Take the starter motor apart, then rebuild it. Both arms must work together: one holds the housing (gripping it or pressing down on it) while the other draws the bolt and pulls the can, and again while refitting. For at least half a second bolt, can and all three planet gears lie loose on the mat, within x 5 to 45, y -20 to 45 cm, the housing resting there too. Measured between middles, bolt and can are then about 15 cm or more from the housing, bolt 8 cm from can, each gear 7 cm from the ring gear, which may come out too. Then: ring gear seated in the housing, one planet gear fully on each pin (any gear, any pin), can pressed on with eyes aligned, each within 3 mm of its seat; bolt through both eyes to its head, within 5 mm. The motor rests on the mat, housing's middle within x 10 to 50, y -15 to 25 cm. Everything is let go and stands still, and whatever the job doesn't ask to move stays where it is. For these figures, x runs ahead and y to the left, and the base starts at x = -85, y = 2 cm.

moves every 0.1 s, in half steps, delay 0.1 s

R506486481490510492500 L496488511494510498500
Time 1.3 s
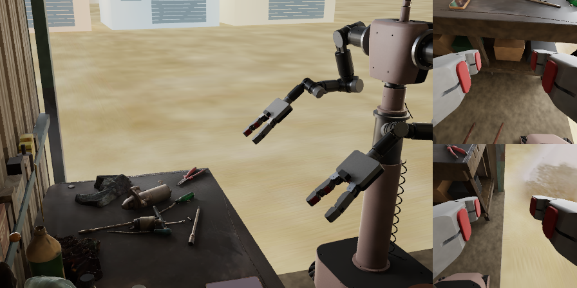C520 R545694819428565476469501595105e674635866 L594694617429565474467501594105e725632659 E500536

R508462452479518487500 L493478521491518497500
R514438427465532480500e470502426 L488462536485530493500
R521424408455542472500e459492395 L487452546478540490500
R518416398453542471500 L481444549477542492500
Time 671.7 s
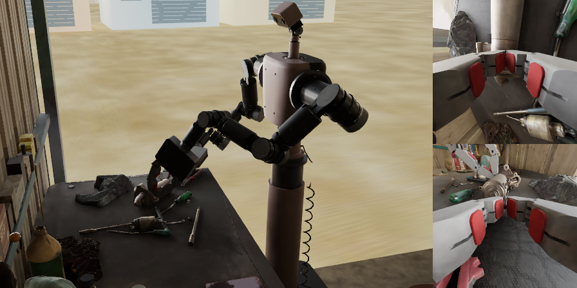C520 R448705702458525413410499543016e537657824 L437697660449581528571558461011e540629601 E500536

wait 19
R500500500500502500496
hold
R500500500500500500507
hold
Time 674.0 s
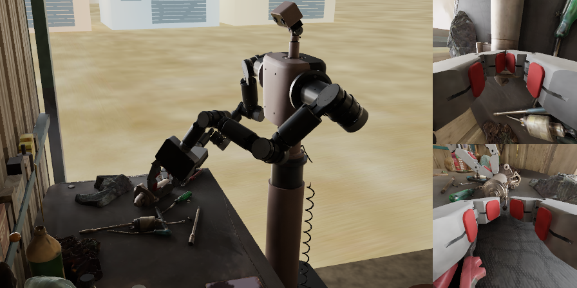C520 R448705701458525413410500543011e537657824 L437697660449581528571558461011e540629601 E500536

hold
hold
hold
hold
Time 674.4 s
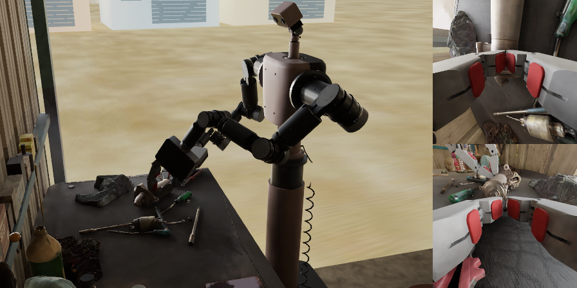C520 R448705701458525413410500543011e537657824 L437697660449581528571558461011e540629601 E500536

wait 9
R499500498
R496500493
R494498490
R494498490
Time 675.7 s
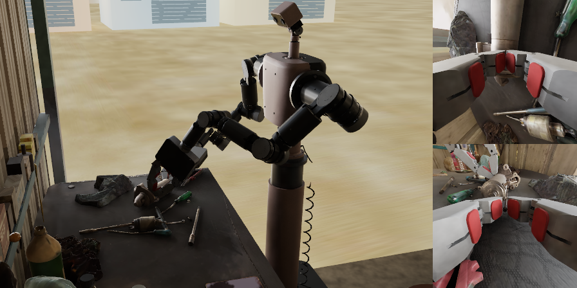C520 R447705701458525413410499543011e537657823 L437697660449581528571558461011e540629601 E500536

R494500490
R494500490
R494500490
R494498490
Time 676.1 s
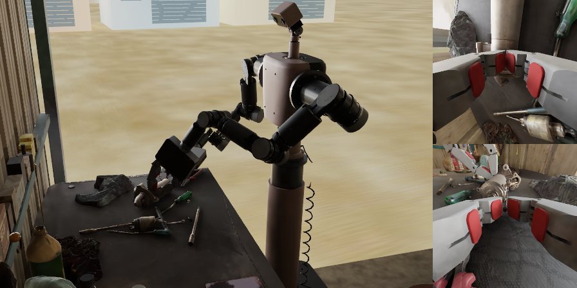C520 R446705698458525413410499543011e535658822 L437697660449581528571558461011e540629601 E500536

R494498490
R494500492
R497500495
hold
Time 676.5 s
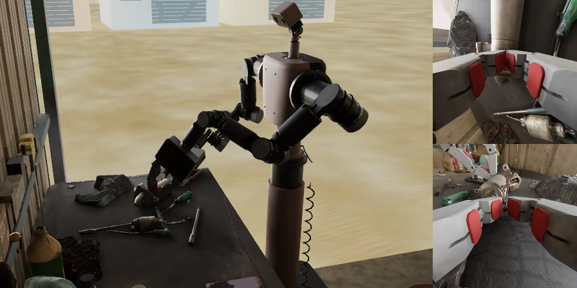C520 R445705697458525413410499543011e534658820 L437697660449581528571558461011e540629601 E500536

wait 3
R499498498
R499498498502500499500
R501498498
hold
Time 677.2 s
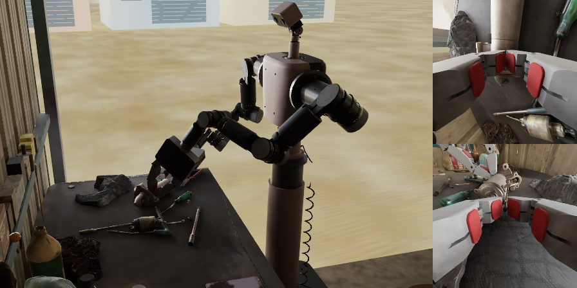C520 R445705696458526413410499544011e533658820 L437697660449581528571558461011e540629601 E500536

R499498498502502499500
hold
hold
hold
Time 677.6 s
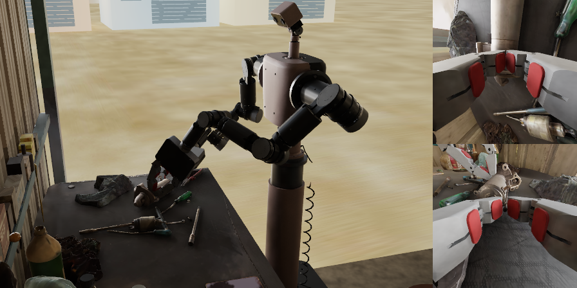C520 R444704696457527414410499544011e533658821 L437697660449581528571558461011e540629601 E500536

hold
R500500500
R499502498498500499500
R497502497
R497500497
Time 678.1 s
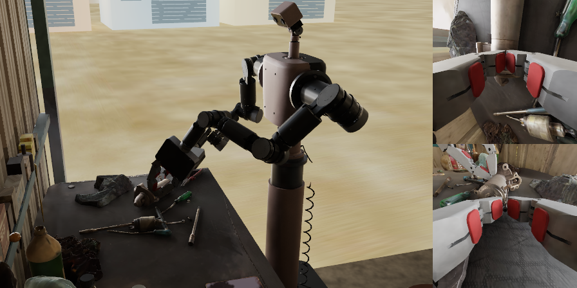C520 R444704695458527414410500544011e533658820 L437697660449581528571558461011e540629601 E500536

R501500498
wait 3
R498498499
R496498499
R499500498
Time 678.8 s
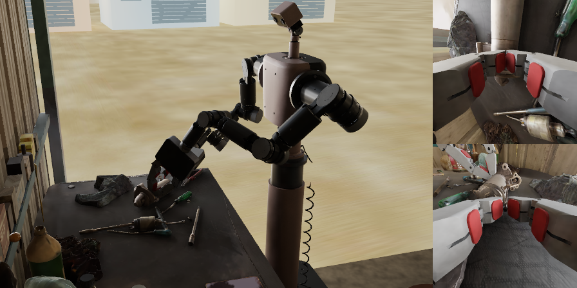C520 R444705695457527414410500544011e533658820 L437697660449581528571558461011e540629601 E500536

R499500498
hold
hold
hold
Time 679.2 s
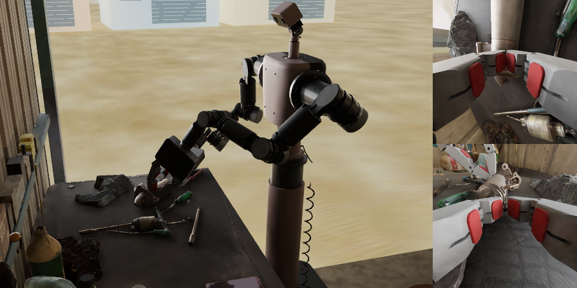C520 R444705695457527414410500544010e533658820 L437697660449581528571558461011e540629601 E500536

hold
R499498498
hold
R499500498
R499500496
R499498498
hold
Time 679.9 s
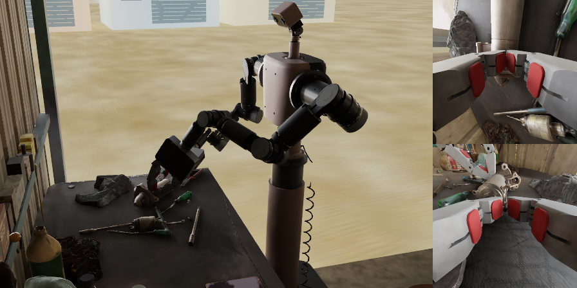C520 R444705695457527414411500545010e533658819 L437697660449581528571558461011e540629602 E500536

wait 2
R500500502
R501500504
R503500505
R503500505
R503500505
R503500505
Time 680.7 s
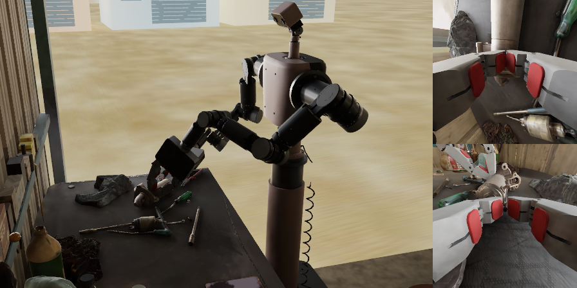C520 R444705695457527414410500544011e533658820 L437697660449581528571558461011e540629601 E500536

R501500502497500497500
R499498502493500494500
R499500502492500492500
R499500502492500492500
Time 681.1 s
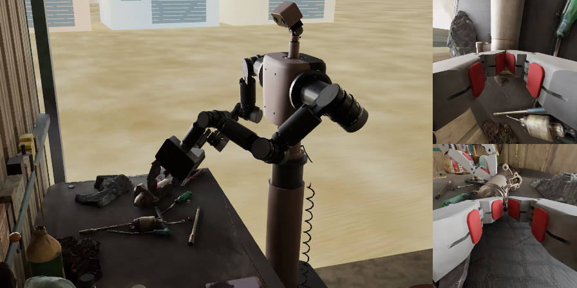C520 R445705695459525413410504544011e533658820 L437697660449581528571558461011e540629601 E500536

R499500504494500492500
R499500502494500492500
R500500500492502492500
R499500502492502490500
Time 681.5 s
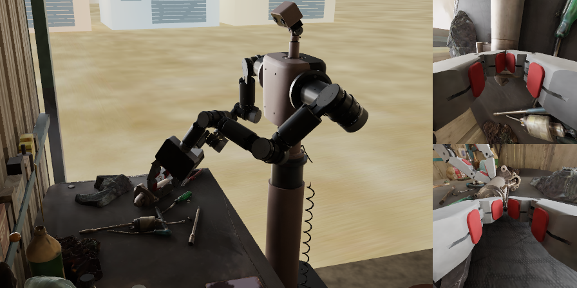C520 R444704696460523411411511543011e531657819 L437697660449581528571558461011e540629601 E500536

R500500500495500495500
hold
hold
hold
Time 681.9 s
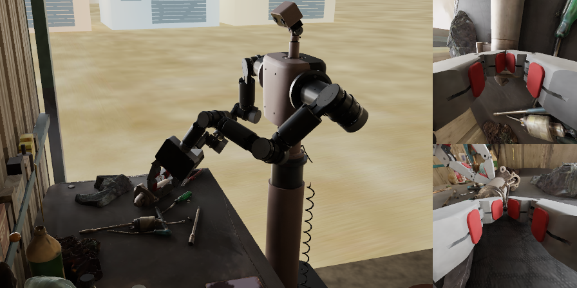C520 R445705696460521411411517543011e531658819 L437697660449581528571558461011e540629601 E500536

hold
R499498502
hold
R498498499
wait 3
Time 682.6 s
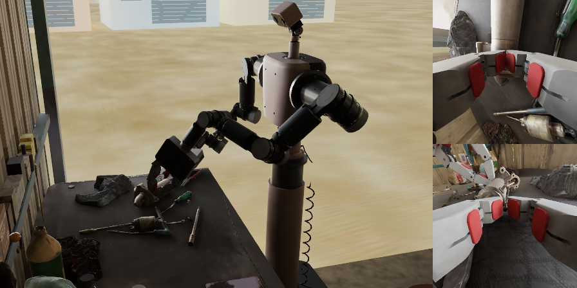C520 R444704696460521411411517543011e531658819 L437697660449581528571558461011e540629601 E500536

hold
hold
R499500502500500500505
R499498502500500500505
hold
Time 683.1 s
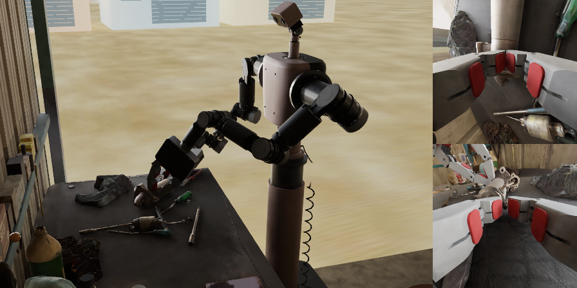C520 R444704696460521411411517543014e531657819 L437697660449581528571558461011e540629601 E500536

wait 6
R502500501
R501502502
hold
R501502502
R502504501
hold
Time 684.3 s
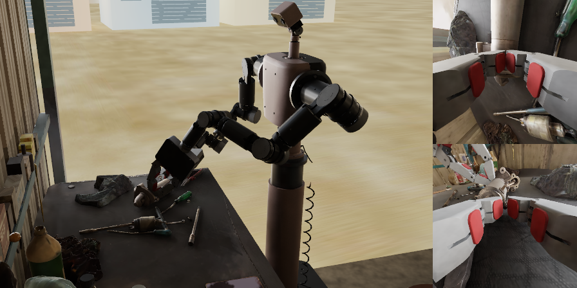C520 R444704696460521411411517543013e531657819 L437697660449581528571558461011e540629601 E500536

hold
hold
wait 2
R499502502
hold
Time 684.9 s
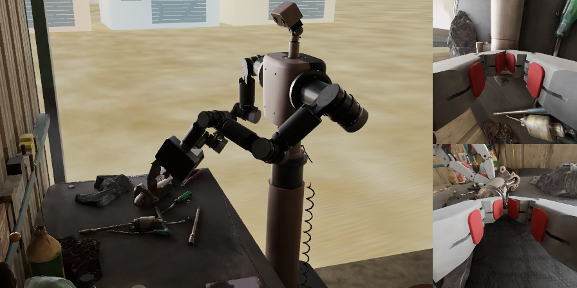C520 R445705696460521411411517543013e531657819 L437697660449581528571558461011e540629601 E500536

R500502500
R500504500
hold
hold
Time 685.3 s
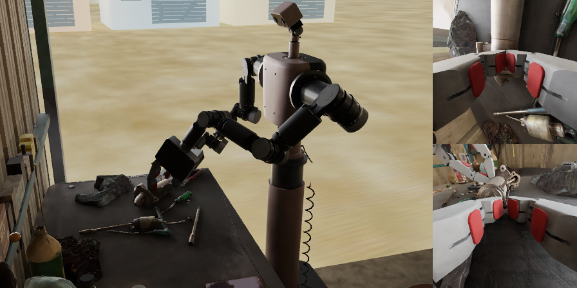C520 R445705696461521411411517543013e531658819 L437697660449581528571558461011e540629601 E500536

hold
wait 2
R500500500500496500500
hold
R498502501502496501500
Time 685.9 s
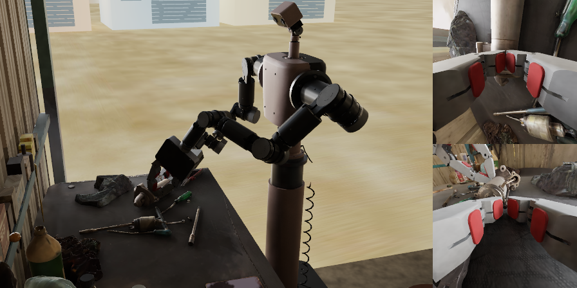C520 R445705696461521410411517542013e530657819 L437697660449581528571558461011e540629601 E500536

hold
hold
hold
hold
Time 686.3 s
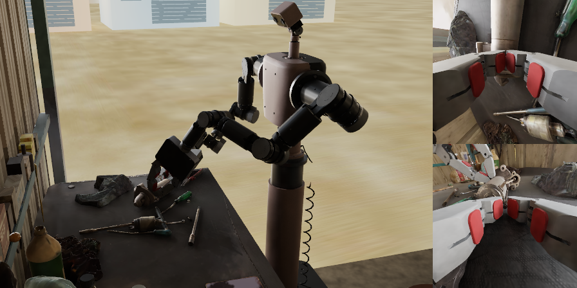C520 R444705696462522410410516541013e528657819 L437697660449581528571558461011e540629601 E500536

hold
hold
R500502500
hold
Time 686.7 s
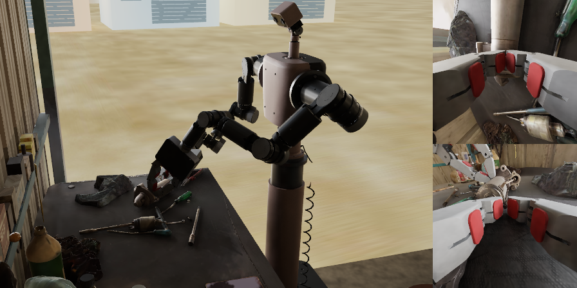C520 R444705696463522410410516541013e528656819 L437697660449581528571558461011e540629601 E500536

hold
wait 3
R500500500501500502500
R500500500503500505500
R500498500503500505500
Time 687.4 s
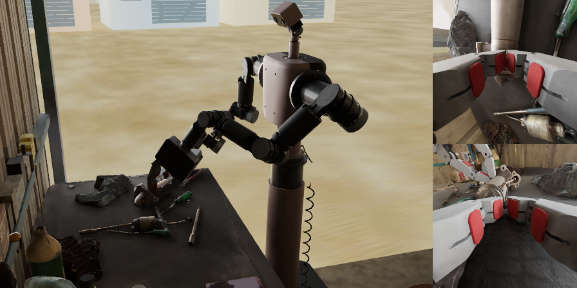C520 R444706696463522410410515541013e528656819 L437697660449581528571558461011e540629601 E500536

R500500500503500505500
R500500500504500507500
R500498500504500507500
hold
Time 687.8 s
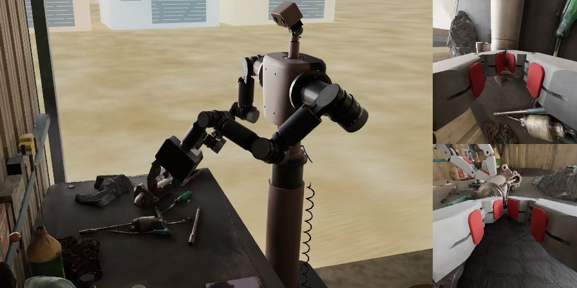C520 R444706696462522410409511541013e529657819 L437697660449581528571558461011e540629601 E500536

hold
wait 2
R500500500
R501500498
hold
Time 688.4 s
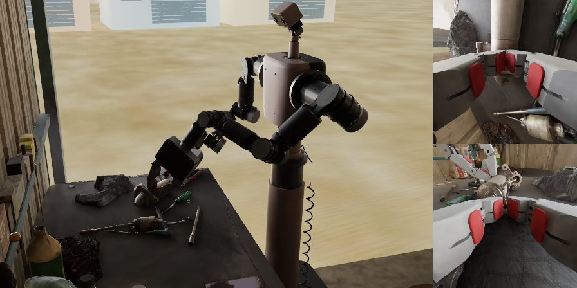C520 R444706696462523410409510541013e529657819 L437697660449581528571558461011e540629601 E500536

R498500499
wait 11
R498500499
hold
hold
hold
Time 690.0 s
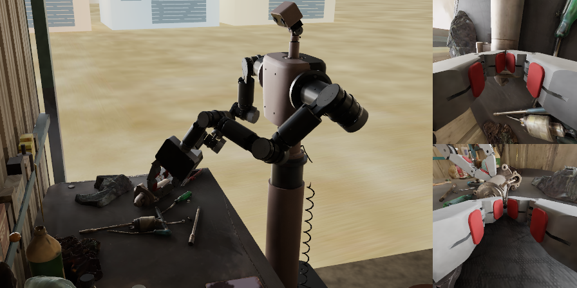C520 R444706696462523410409509541013e529657819 L437697660449581528571558461011e540629601 E500536

hold
hold
hold
hold
R499500498
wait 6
R499500498
hold
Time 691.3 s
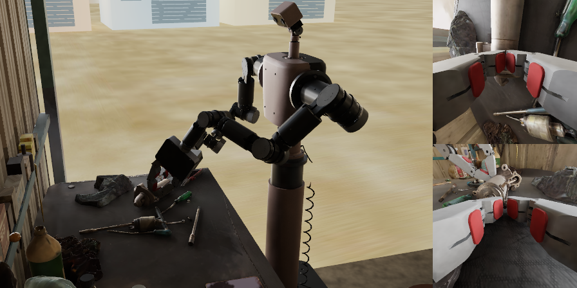C520 R444706695462523410409509541013e529657818 L437697660449581528571558461011e540629601 E500536

hold
R499500498
hold
hold
hold
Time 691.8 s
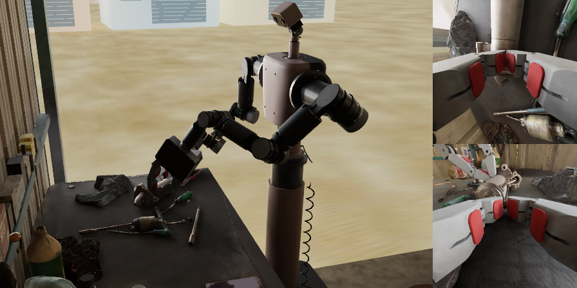C520 R443706695462523410409509541013e528657818 L437697660449581528571558461011e540629601 E500536

hold
hold
R499500498
R499500496
R499498496
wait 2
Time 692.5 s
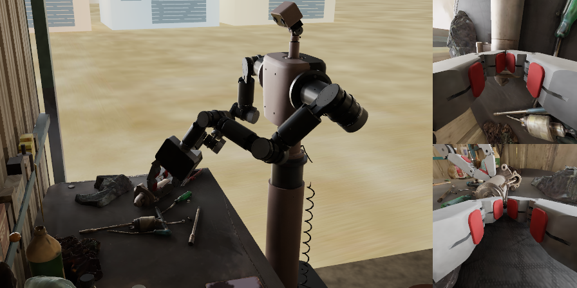C520 R443706695462523411409509541013e528657818 L437697660449581528571558461011e540629601 E500536

hold
hold
hold
R500498500
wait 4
R500498500
hold
hold
R499498502
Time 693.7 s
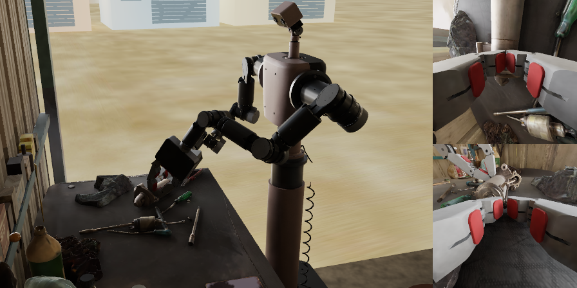C520 R443706695461523411409509541013e528657818 L437697660449581528571558461011e540629601 E500536

hold
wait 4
R500498500
hold
R500498500
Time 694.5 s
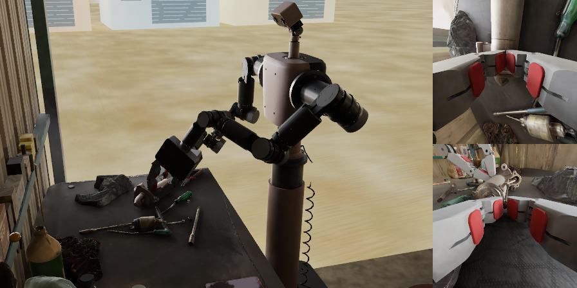C520 R443706695462523411409509541013e528657818 L437697660449581528571558461011e540629601 E500536

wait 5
R500502500
hold
R500502500
hold
R500502500
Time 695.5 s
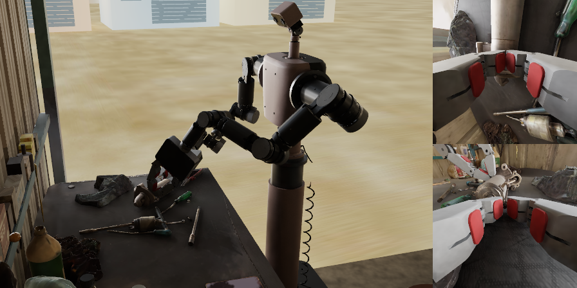C520 R443706695462523411409509541013e528657818 L437697660449581528571558461011e540629601 E500536

R498502499499498502500
R499502498498496501500
R499502498498494501500
R498500499499494502500
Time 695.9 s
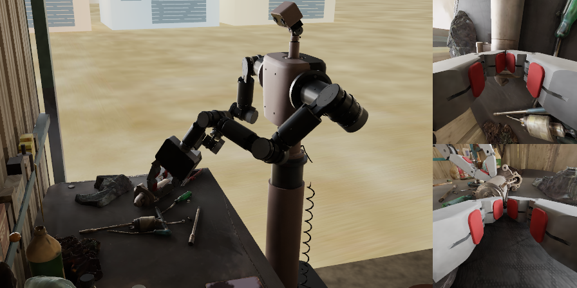C520 R443706695464521409408509539013e526656817 L437697660449581528571558461011e540629601 E500536

R498500499499494502500
R498500499498494501500
hold
hold
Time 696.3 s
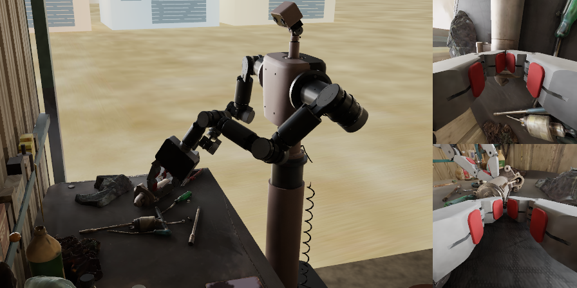C520 R443706694467520408407509535013e522655816 L437697660449581528571558461011e540629601 E500536

hold
hold
R500500500500500500509
R500500500500500500509
hold
